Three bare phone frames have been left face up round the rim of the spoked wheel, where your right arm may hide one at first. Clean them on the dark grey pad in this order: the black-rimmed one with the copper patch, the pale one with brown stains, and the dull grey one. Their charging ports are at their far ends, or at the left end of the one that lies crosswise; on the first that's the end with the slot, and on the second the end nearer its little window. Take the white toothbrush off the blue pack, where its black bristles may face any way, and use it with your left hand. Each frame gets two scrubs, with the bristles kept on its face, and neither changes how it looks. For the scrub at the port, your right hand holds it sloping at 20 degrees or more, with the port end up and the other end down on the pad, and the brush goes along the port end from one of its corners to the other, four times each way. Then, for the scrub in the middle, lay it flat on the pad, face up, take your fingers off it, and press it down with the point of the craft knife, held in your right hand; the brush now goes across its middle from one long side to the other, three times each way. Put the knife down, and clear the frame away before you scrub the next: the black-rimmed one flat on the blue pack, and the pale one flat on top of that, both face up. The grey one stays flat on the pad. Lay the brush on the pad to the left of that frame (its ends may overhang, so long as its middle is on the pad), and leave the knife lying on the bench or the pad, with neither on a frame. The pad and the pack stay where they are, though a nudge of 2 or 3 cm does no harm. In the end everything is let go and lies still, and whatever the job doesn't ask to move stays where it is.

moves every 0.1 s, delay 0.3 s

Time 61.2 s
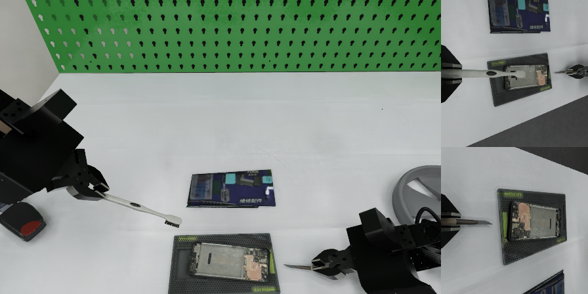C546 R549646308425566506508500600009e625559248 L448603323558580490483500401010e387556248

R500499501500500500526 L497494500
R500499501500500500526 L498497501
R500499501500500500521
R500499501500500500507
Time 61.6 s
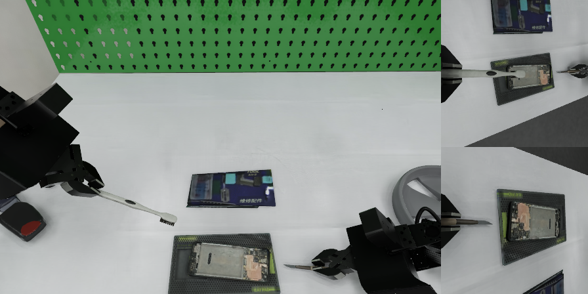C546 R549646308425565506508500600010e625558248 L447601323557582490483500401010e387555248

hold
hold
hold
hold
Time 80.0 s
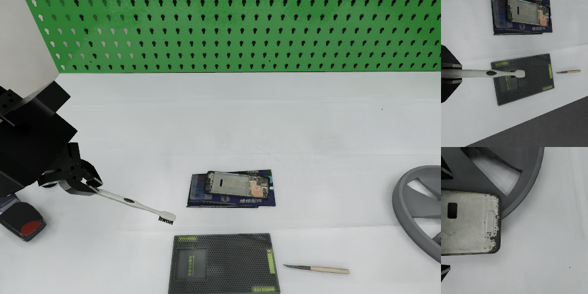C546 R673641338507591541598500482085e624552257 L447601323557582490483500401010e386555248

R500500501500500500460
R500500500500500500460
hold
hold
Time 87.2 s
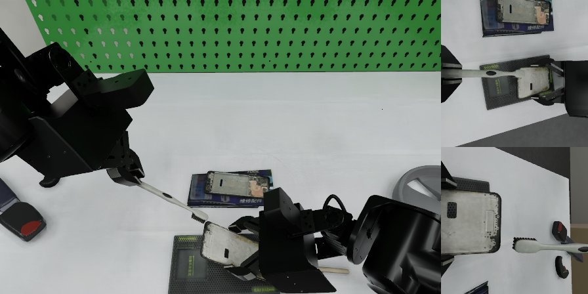C546 R502635312416553508510500599073e605580248 L466596325538592490484496401010e396557262

R500503500 L507501501500501503500
R500503500 L507502501500501503500
R500504500 L508502501
R500504500 L508502500500500502500
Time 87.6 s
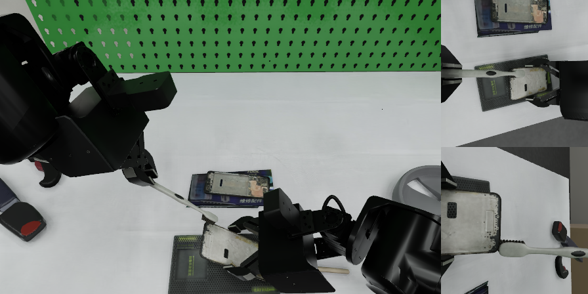C546 R502635312415553508510500599074e605580248 L471597325535593489483495402010e398555266

R500504500 L508502500
R501504500 L506502500500500502500
R501504500 L503501500e500494504
R501503500 Le499494503
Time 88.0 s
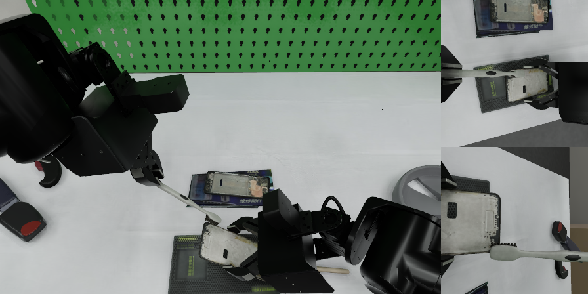C546 R502636312415552508510500599074e604580248 L473597326532594489483495402010e401555269

R501503500
R501503500
R501502500
R501502500
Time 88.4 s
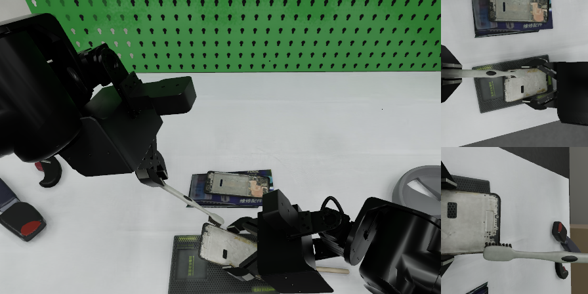C546 R502636312415552508510500600073e604580248 L474598325531595489483494402010e401554270

R502502500
R501502500
R501502500 L497506500500500497500
R501502500 L493512501499501494500
R502502500 L492511501499500496500
R502502500 L492510502499499497500
R501502500 L494508501499500496500
R501502500 L492510501499499497500
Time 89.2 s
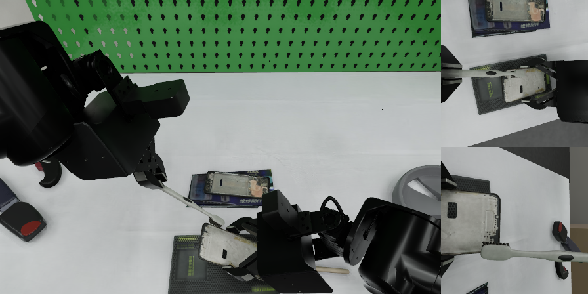C546 R502636312415552508510500600073e604581248 L473600326535593489482495402010e400555268

R502501500 L494508501499499498500
R502501500 L496507501
R502502500 L496506501
R502502500 L496505500
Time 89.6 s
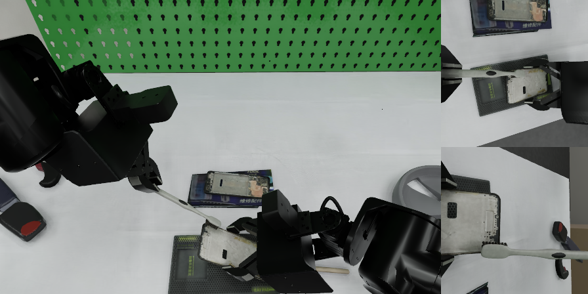C546 R502636312415552508510500600073e604581248 L471603326539592488482495402010e398556265

R502501500 L497504500
R502501500 L497504501
R502502500 L498504501
R502502500 L498503501
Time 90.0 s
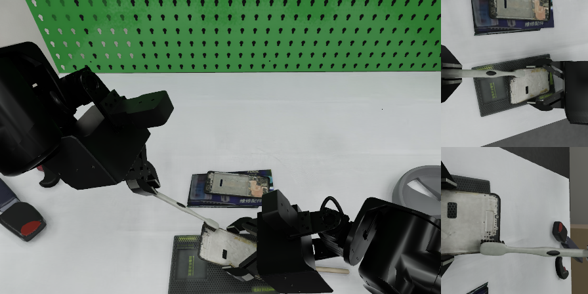C546 R502636312415552508510500600073e604581248 L470605326539591488482495402010e398557264

R502501500 L499502500
R502501500
R502501500
R501501500
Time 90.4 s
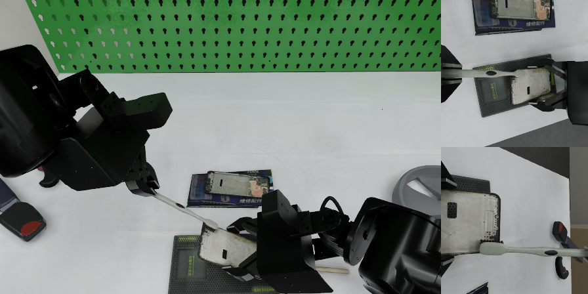C546 R502636312415552508510500600073e604581248 L470606326539591488482495402010e398557264

R501501500
R501501500
R501501500
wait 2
R501502500 L498501492
R501502500 L497502484
R501502500 L497502472
R501502500 L498501464500501501500
R501503500 L499500473
R501502500 L500500479
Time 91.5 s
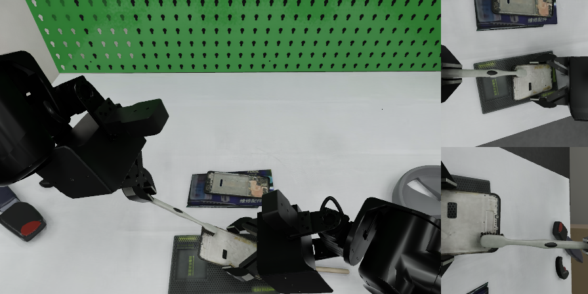C546 R502636312415553508510500600073e604581248 L468607322539591488483495402010e396557261

R502502500 L499499481
R502502500 L501498495
R502502500 L502498511500500501500
R502502500 L504498528
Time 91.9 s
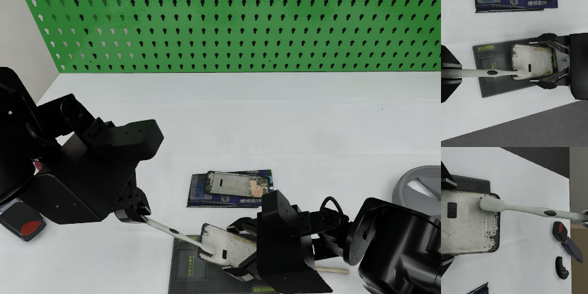C546 R502636312415552508510500600073e604581248 L468607312538592488482495402010e391556256

R502502500 L505498535
R502502500 L504498528
R502502500 L504499521501500501500
R502502500 L503500519
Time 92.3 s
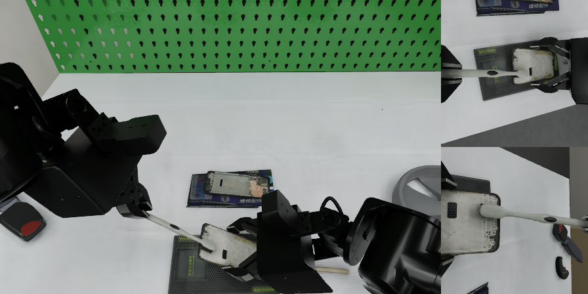C546 R502636312415552508510500600073e604581248 L468607318538592488482494402010e393556259

R502502500 L502500505
R502502500 L499499489
R502502500 L498499472
R502502500 L497500464500501501500
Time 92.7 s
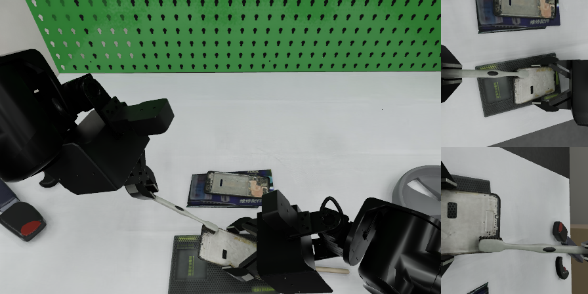C546 R502636312415552508510500600073e604581248 L469607326537592489483495402010e397557263

R502502500 L499500472
R502502500 L500499478
R502502500 L500498480
R502502500 L501499494
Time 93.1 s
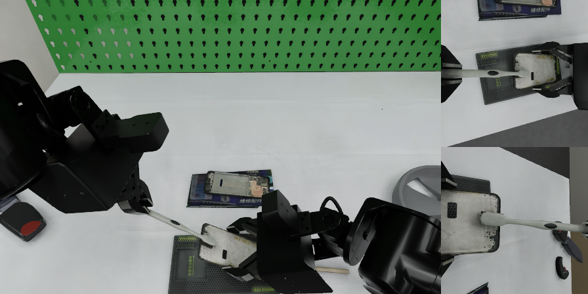C546 R502636312415552508510500600073e604581248 L468607316536593489483495402010e393556259

R502502500 L502499511500500501500
R502502500 L504499527
R502502500 L505498535
R501502500 L504498528
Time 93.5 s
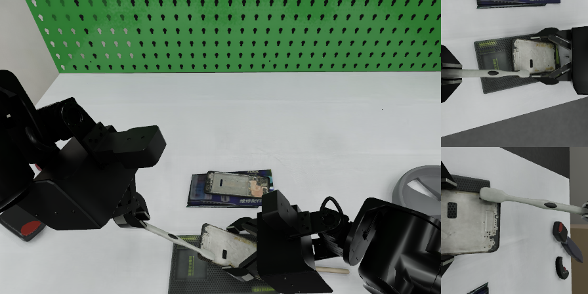C546 R502636312415552508510500600073e604581248 L468607312535593488482495402010e391556257

R501502500 L503498522501501501500
R502502500 L503499519
R502502500 L502499505
R502502500 L499500489
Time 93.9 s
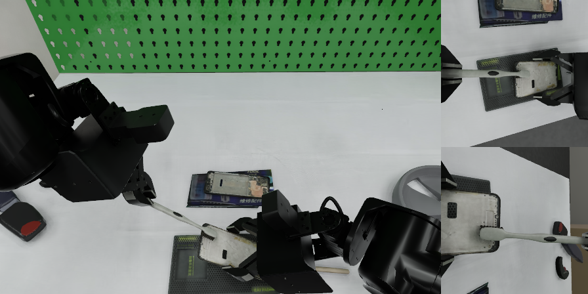C546 R502636312415552508510500600073e604581248 L469607323535593489483495402010e396557263

R501502500 L498500472500500501500
R501502500 L497500464
R502502500 L499500471
R502502500 L500499478
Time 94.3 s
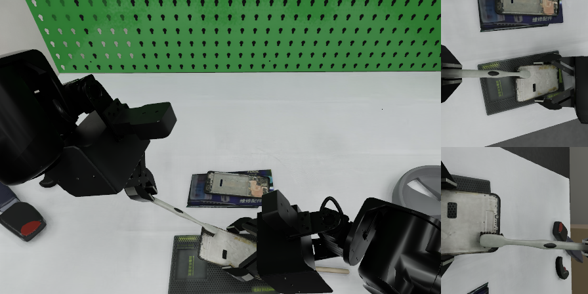C546 R502636312415552508510500600073e604581248 L468607323534594489482495402010e397557263

R501502500 L500498480
R501502500 L501498494500501501500
R502502500 L502499511
R502502500 L505499527
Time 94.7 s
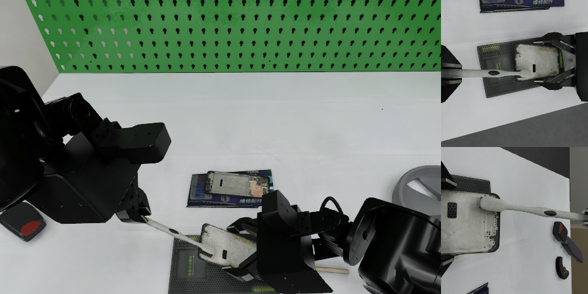C546 R502637312415552508510500600073e604581248 L468607312533594489483495402010e392556258

R501502500 L505498535
R501502500 L504498528
R502502500 L503498522501500501500
R502502500 L503500520
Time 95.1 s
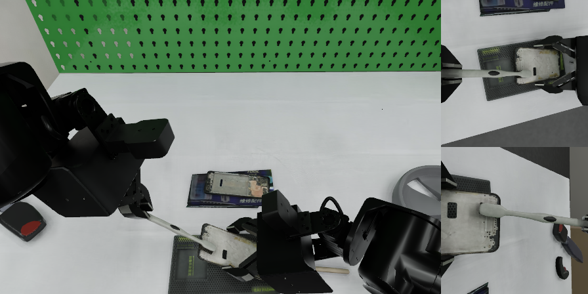C546 R502637312415552508510500600073e604581248 L468608317532594489482494402010e394556260

R501502500 L502500505
R501502500 L499500488
R502502500 L498500472500500501500
R502502500 L497500464
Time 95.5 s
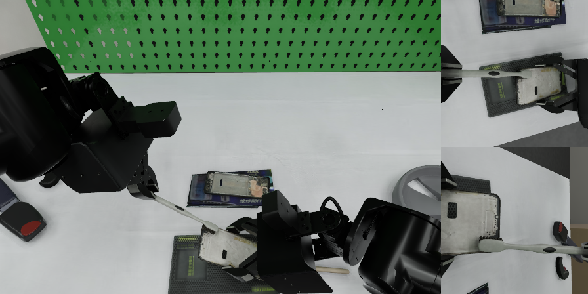C546 R502637312415553508510500600073e604581248 L469608326531594490482495402010e398557265

R501502500 L499499471
R501502500 L499499478
R502502500 L500498480500501501500
R502502500 L501499494
